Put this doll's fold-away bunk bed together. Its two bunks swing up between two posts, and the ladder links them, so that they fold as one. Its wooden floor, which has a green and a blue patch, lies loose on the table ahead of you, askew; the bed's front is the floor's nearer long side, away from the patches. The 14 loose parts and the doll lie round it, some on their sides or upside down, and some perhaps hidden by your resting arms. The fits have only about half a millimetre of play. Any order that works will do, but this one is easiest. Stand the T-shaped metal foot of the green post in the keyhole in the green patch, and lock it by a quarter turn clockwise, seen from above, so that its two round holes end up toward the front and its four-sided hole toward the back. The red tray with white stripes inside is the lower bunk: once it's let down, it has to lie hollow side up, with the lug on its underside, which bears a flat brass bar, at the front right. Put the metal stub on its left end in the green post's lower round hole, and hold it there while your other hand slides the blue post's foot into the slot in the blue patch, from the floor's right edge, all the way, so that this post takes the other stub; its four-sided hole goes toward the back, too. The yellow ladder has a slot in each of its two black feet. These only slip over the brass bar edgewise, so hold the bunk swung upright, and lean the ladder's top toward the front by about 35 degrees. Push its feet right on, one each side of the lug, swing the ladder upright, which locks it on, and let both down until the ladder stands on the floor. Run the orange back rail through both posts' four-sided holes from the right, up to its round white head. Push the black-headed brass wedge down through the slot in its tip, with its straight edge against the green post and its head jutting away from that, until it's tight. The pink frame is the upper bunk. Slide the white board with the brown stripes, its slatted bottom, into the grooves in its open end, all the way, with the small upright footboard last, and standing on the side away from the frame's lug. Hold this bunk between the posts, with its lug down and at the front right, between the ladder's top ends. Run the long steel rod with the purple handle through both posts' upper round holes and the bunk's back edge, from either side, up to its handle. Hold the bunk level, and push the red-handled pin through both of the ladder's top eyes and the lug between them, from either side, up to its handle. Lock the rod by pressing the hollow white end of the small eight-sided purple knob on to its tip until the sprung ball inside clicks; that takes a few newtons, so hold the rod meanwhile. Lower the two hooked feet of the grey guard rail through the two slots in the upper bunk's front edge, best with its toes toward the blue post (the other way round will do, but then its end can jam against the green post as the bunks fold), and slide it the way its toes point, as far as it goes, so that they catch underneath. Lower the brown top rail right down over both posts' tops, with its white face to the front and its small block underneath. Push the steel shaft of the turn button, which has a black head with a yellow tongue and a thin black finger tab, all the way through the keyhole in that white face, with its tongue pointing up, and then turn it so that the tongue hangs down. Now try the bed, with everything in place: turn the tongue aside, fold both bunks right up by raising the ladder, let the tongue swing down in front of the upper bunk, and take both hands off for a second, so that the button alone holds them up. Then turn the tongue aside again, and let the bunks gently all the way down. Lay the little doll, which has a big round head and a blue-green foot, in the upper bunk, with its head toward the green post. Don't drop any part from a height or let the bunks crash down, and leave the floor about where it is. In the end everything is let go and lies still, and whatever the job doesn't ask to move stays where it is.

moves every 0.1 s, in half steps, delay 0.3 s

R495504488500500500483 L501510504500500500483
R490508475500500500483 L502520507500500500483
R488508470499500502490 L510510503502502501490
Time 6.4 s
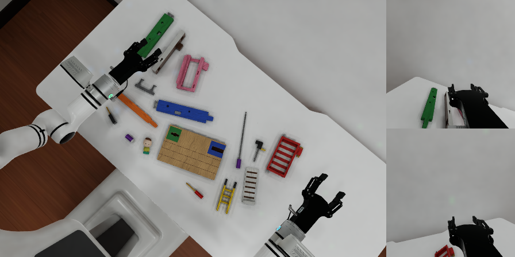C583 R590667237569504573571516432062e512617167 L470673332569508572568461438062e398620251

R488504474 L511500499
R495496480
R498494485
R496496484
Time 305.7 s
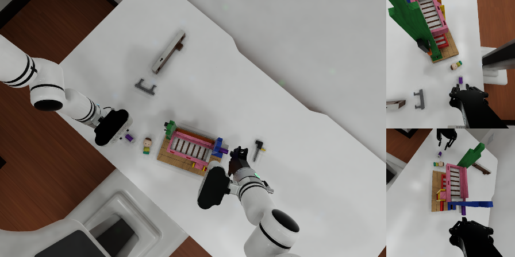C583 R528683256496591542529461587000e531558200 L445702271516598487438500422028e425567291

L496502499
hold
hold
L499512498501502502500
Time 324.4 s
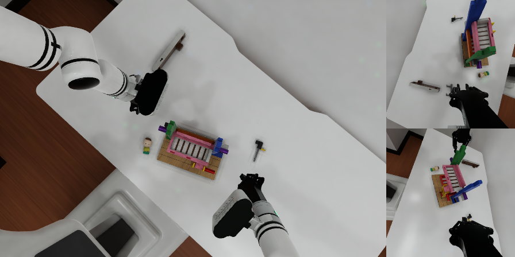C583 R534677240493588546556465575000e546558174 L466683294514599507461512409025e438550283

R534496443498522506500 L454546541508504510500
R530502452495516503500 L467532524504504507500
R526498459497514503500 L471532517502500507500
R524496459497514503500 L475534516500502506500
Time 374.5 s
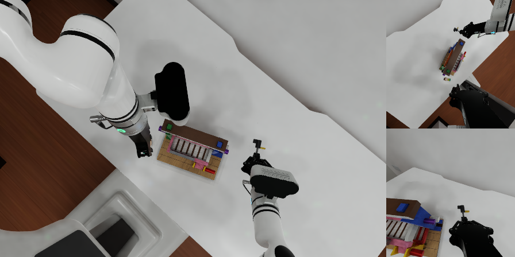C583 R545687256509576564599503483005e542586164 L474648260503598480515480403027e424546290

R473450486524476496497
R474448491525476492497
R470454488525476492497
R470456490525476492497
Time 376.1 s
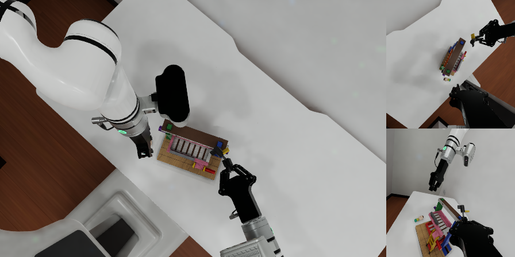C583 R518652252464527589578457545005e530601137 L474650259502598480515480403027e424547290

R466490503521484477497
R465492505521484475497
R463496507521484477497
R464498509521484477497
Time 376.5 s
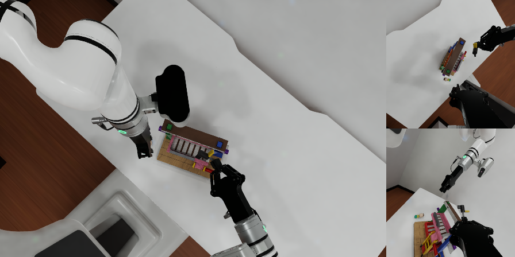C583 R511650252456521587562437547005e528604139 L474650259502598480515479403027e424547290

R462500510521486475497
R461502512521486475497
R459506514519484476497
R460508518519484474497
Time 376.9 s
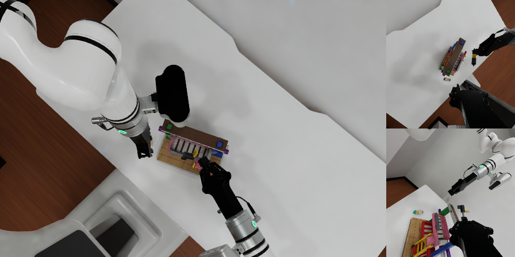C583 R503650253449517585543420542005e526607143 L474650259502598480515480403027e424547290

R457510520521484475497
R460512518520486479497
R474508512511490489497
R480504511509492490497
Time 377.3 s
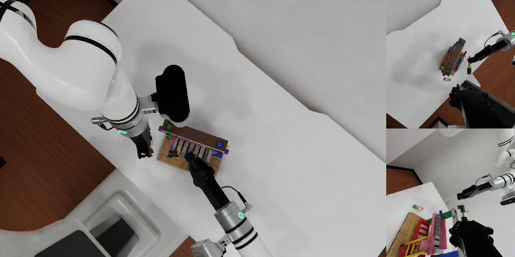C583 R495652256443515581521408532005e524610149 L474650259502598480515480403027e424547290

R480506511512492487497
R479506509511492491496
R485504508508494492497
R492500506505496495496
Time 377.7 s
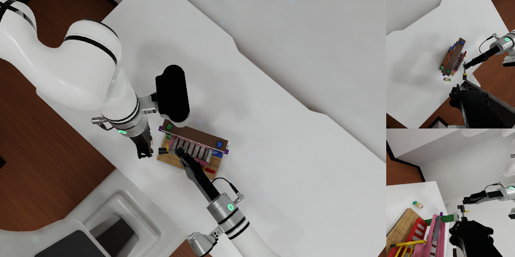C583 R489654258438514578509403524005e522612155 L474650259502598480515480403027e424547290

R492500506505496495496
R490502506506496493496
R488502507506494493496
R488504507508494494496
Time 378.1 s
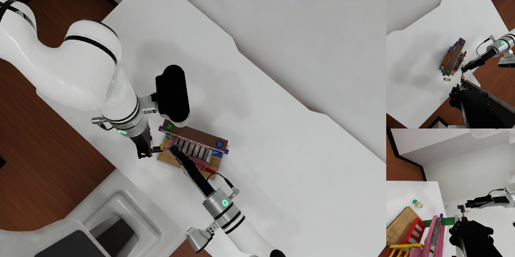C583 R486656259436513576503402519005e521613160 L474650259502598480515480403027e424547290

R495500505505496497496
R498498501
R503496503
R503498503
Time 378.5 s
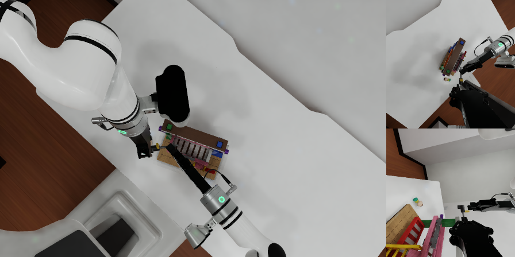C583 R483657260434513574498401515005e520613163 L474650259502598480515480403027e424547290

R503498503
R502496501
hold
hold
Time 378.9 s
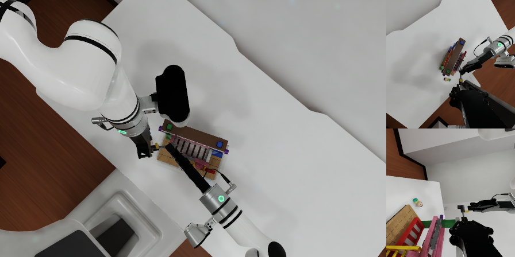C583 R483657260433513573498401515005e520613164 L474650259502598480515480403027e424547290

hold
hold
L501512498497500497500
L499522496493500496500
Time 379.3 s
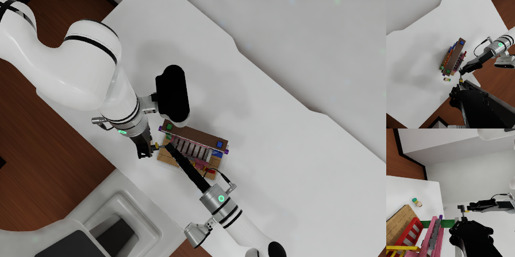C583 R483656260433512573498401514005e520613164 L474650259502598480515480403027e424547290

L494518498494500498500
L498516499
L501516498
L499518496
L499510498
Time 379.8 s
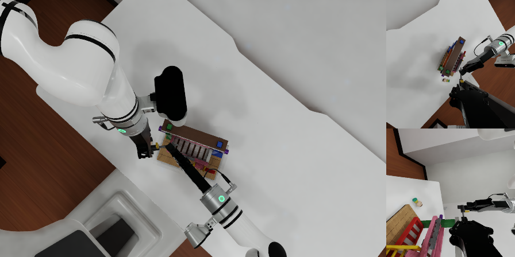C583 R483656260433512573498401514005e520612164 L474653259504597477514476404027e423550291

L499510498498500499494
L501512498498498499494
L500510500
L500508500
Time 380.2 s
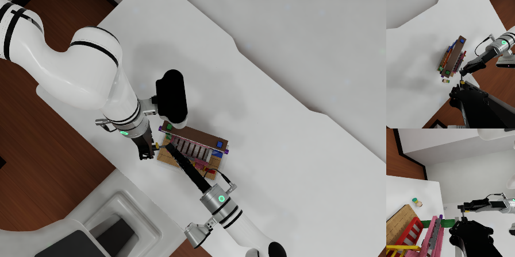C583 R483656260433512573498401514005e520612164 L474655258504597476513476404026e424551291

L498506499
L498504499500500500494
L498504501500500500494
L498504501500500500481
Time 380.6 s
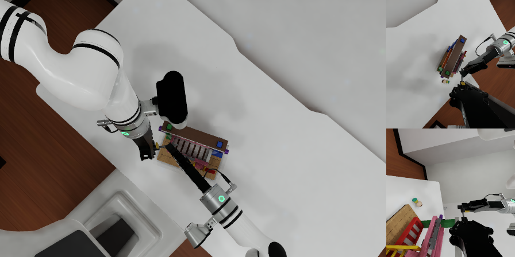C583 R483656260433512573498401514005e520612164 L475657258505597476514475404022e424552291

L498504499499500502483
L498502499499500502488
L498502499500500500488
L498502499500500500488
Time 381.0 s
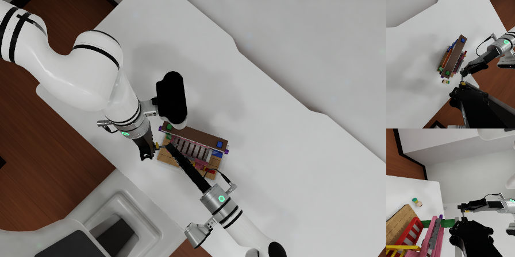C583 R484656260433512573498401514005e520612164 L475657258505597476514476404013e424552291

hold
hold
hold
R499500502500500500514
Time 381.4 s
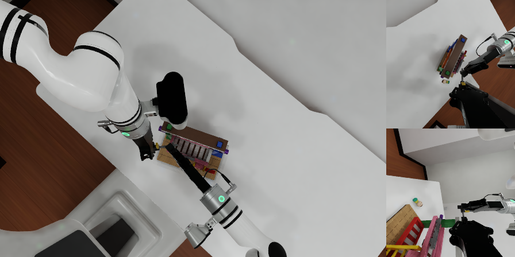C583 R483656260433513573497401515005e520612164 L475657258505597476514476404013e424553291

R499500502500500500507
hold
hold
hold
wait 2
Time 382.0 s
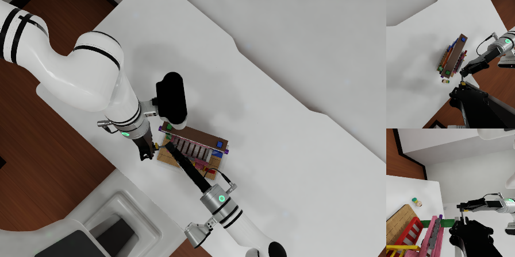C583 R484656261433512574498401514012e521612164 L474658258504597476514475404013e424553291

R515498483500500500505 L505500497503492503490
R530496467500500500505 L508502494505482505490
R547498457502508499505 L511504489505478505490
R556498453502514499500 L511504489505476505490
R541500463500512500500 L508502492503486503490
R532506482504520499500 L509504490505482504490
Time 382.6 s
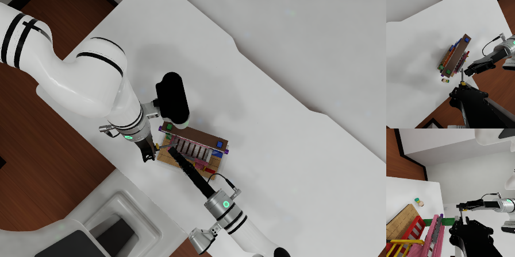C583 R487656256434512574497401514016e521612161 L475658257504597478525478406013e426552290

R531510494509530498500 L511506489507472506490
R529518493508536500507 L515504483507472506490
R526514495508536500507 L514504485507470504490
R526514495506536502507 L514506485507472504490
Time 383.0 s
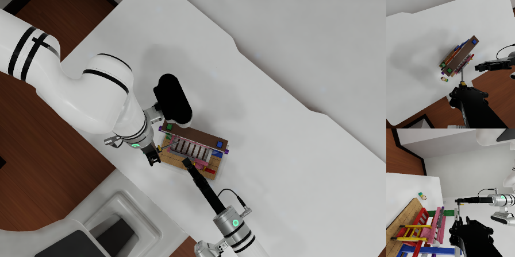C583 R495656251444510582497401511017e520613150 L476659255503598482543482411013e430551288

R528512495508536502500 L513506483507472504490
R526514495508536502505 L515506483507470504490
R526516495508536502500 L514506485507472504490
R524514511505532504505 L514506485507470504490
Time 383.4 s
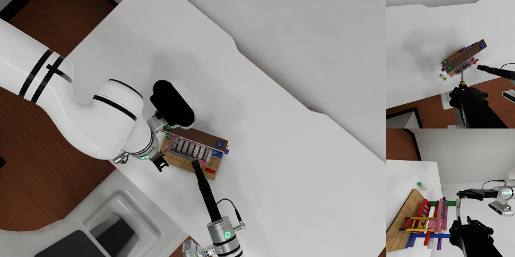C583 R501659250466506594498400505026e508618141 L478661252502599487564489424013e436549284

R518510526505526505500 L514504485508472502490e527504478
R509502521503514503500e488506513 L511502491506486502490e516506488
R500502516e506500508 L506502491504488501490
R501502519 L508504494504480501490
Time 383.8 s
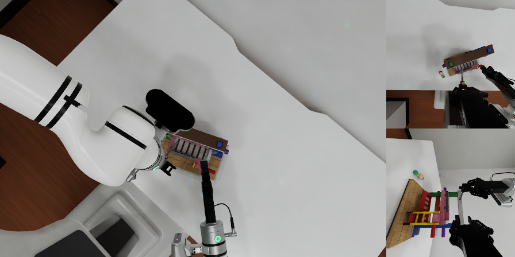C583 R507662251489501599499400501031e496621140 L481662249501600493581495442013e443548279

R499500520 L508504494504484501490
R498500514 L506502493504490501490
R500500506 L508502494504486499490
L508504494506480500490
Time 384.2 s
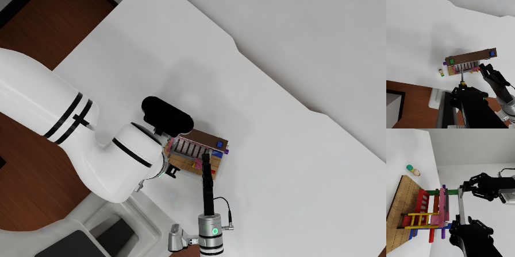C583 R507662255493500600500400500032e495622143 L482663248501600496588497453013e446548276

Re514496495 L510502501504486501490
Re516496496 L512502508504492501490
R504500499 L509500511504492501490
L503500503
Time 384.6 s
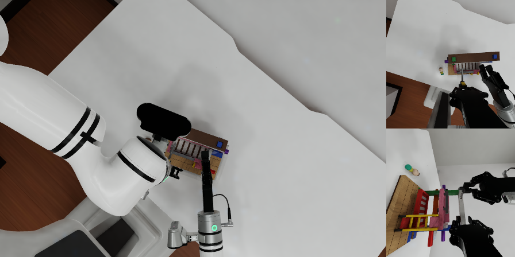C583 R507662257493500600500400500032e496622144 L483664247500600499593499464013e449548274

hold
hold
hold
hold
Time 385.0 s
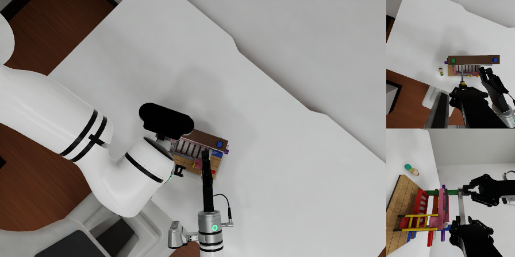C583 R507662257493500600500400500032e497622144 L484664248500600500595500468013e450549272

hold
hold
R497500510
R497500520
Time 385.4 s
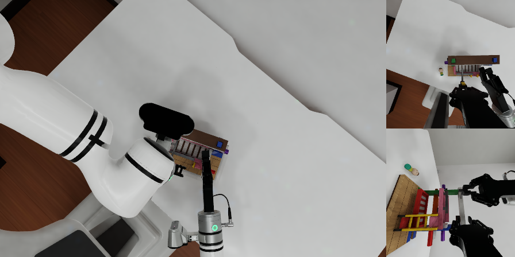C583 R507662257494500600500400500032e498622144 L484664248500600500595500468013e450549272

R496498515
R500498515500500500494
R500500515500500500494
R500500516
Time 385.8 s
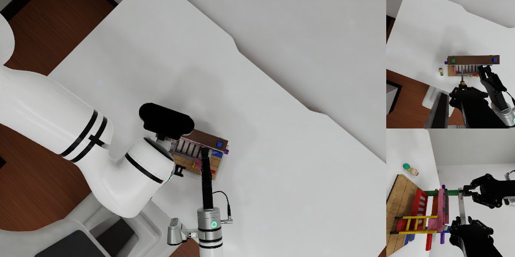C583 R507662259493500600500400500032e498622145 L484664248500600501595500468013e450548272

R500500515
R502500515e513498512
R501500511e516498511
R500502506
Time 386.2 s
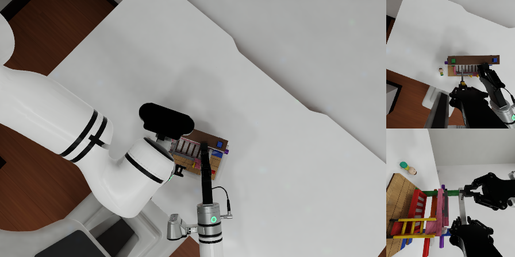C583 R506662262493500600499400500027e498622147 L484664248500600501595500468013e450548272

R501502502500500500493
R499502502500500500493
R499500502500500500476
R501500502500500500480
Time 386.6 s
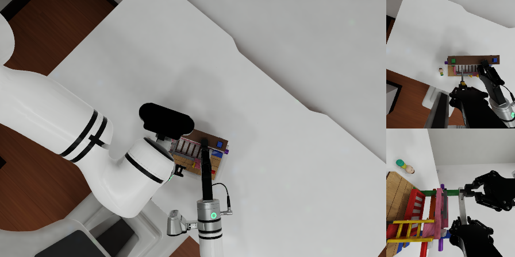C583 R506662264493500600500400500026e500622149 L484664248500600501595500468013e450548272

R502500501500502500486
R502500501500502500485
R502502501499502502485e510498501
R500502500e510498501
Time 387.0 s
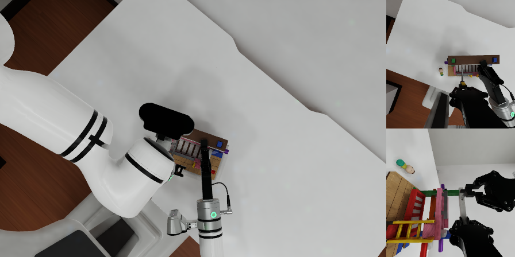C583 R506662264493500600499400500016e500622149 L484664248500600501595500468013e450548272

hold
hold
hold
hold
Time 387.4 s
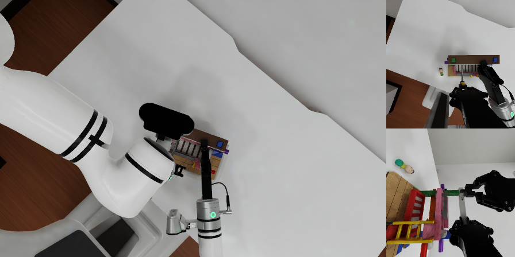C583 R506662264494500600500400500016e501622149 L484664248500600501595500468013e450548272

hold
hold
hold
hold
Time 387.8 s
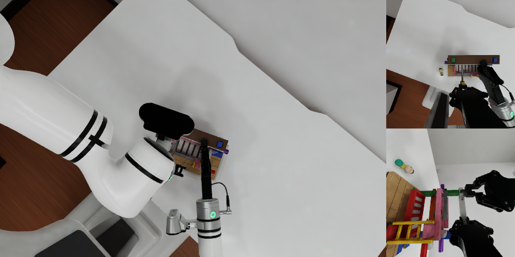C583 R506662264494500600500400500016e501622149 L484664248500600501595500468013e450548272

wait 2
L501500502
L500498506
L502498509501500502490
L501498511
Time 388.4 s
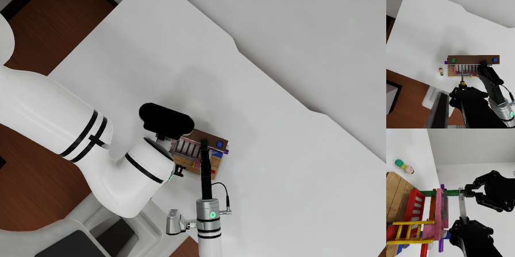C583 R506662264494500600500400500016e501622149 L484664248500600501595500468013e450548272

L503498505499500502490
L502498501
L502500501
hold
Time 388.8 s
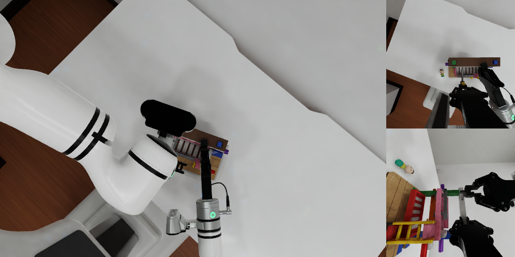C583 R506662264494500600500400500016e501622149 L485663250498600502595502468013e450549272

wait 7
L502502501502500501490
hold
L501500502
L502498507
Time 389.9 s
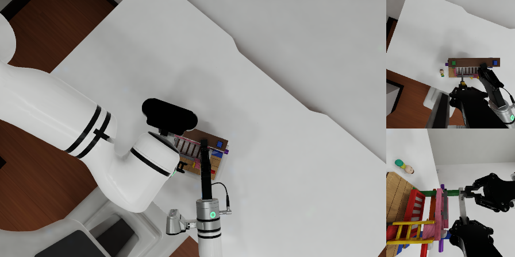C583 R506662264494500600500400500016e501622149 L485663250498600501595502468013e450549272

L502500507
L502500507
L500500506
L500500506
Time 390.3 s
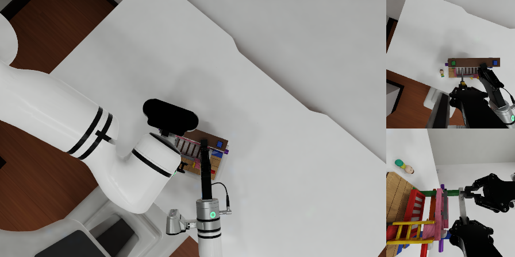C583 R506662264494500600500400500016e501622149 L485663250498600502595503468013e450549272

L502500507
L502500507
L502500507
L502500507
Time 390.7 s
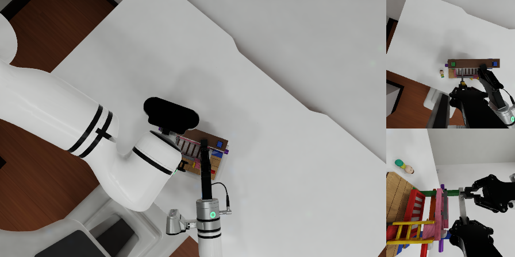C583 R506662264494500600500400500016e501622149 L485663251498600502595502467013e450549272

L503500505
hold
hold
hold
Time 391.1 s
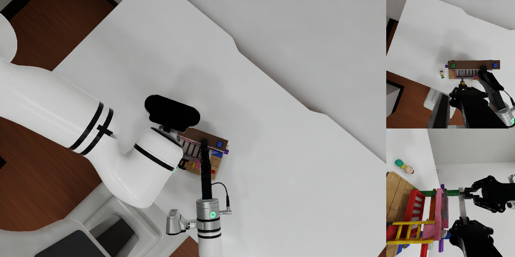C583 R506662264494500600500400500016e501622149 L486663252498600502595503468013e450549273

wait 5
L499500502
L501502502501498498490
hold
L501500504
L500500506
L500500506
L502500507
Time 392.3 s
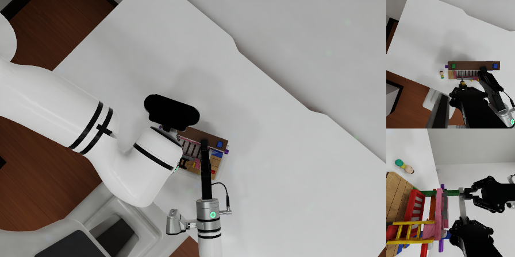C583 R506662264494500600500400500016e501622149 L486663253498600502595502469013e450549273

L502500507
L502500509
L502500509
L502500509
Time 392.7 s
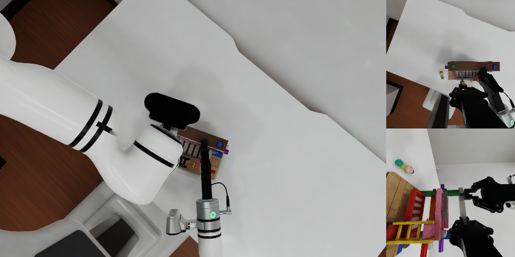C583 R506662264494500600500400500016e501622149 L486663253499600502595502468013e449550273

L503500511
L502500509
L502500507
hold
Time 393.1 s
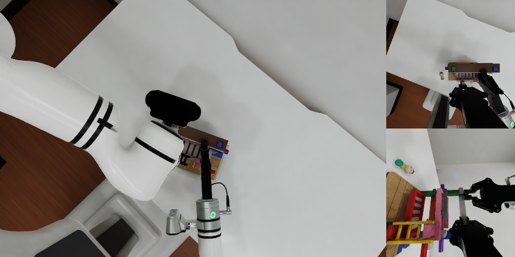C583 R506662264494500600500400500016e501622149 L487663255499600502595502468013e449550273

hold
hold
hold
hold
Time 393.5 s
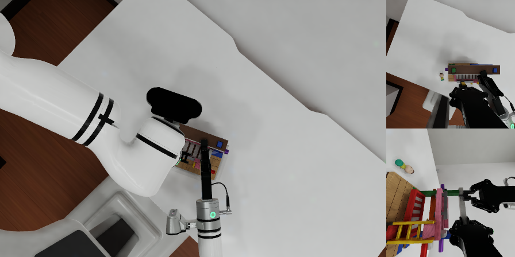C583 R506662264494500600500400500016e501622149 L487663256499600502595502469013e449550274

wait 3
L499500502
L501500504
L502500507
L504500509
L503500511
L505500514
L505500514
L505500514
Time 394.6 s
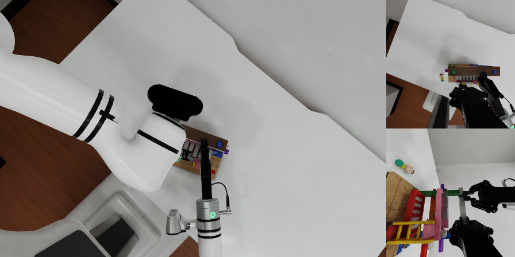C583 R506662264494500600500400500016e501622149 L487663257499600502595502468014e449550274

L505500512
L505500512
L504500509
L502500507
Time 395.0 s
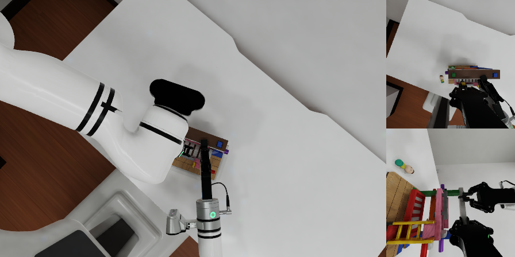C583 R506662264494500600500400500016e501622149 L488663260499600502595502468014e448551275

L502500507
L502500507
L503500505
L501500504
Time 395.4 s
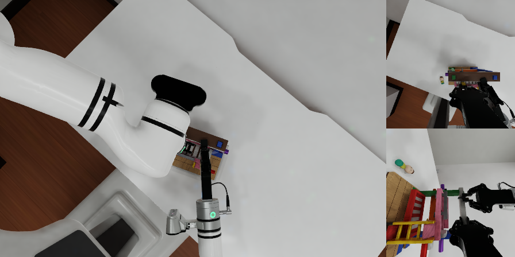C583 R506662264494500600500400500016e501622149 L489663262499600502595502469014e448551275

L501500504
L501500504
L501500504
L501500504
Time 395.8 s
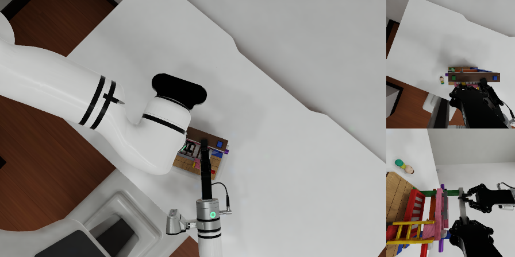C583 R506662264494500600500400500016e501622149 L489663262498600502595502469014e447551276

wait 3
L501500502502500494490
L502500501499500489490
L502500501495500482490
L502500501492500477490
L502498501489500470490
L500500500489500466490
L500498500489500466490
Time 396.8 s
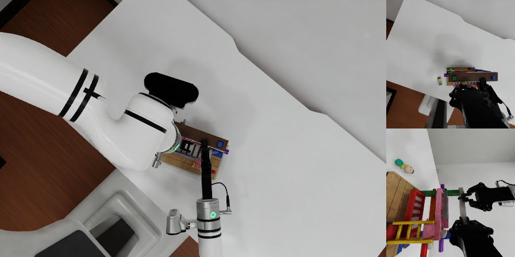C583 R507662264494500600500400500016e501622149 L489663262508600500595493468014e443550279

L500498500487498465490
L500498500487498465490
L498498501486500467490
R496500501 L496500501486500467490
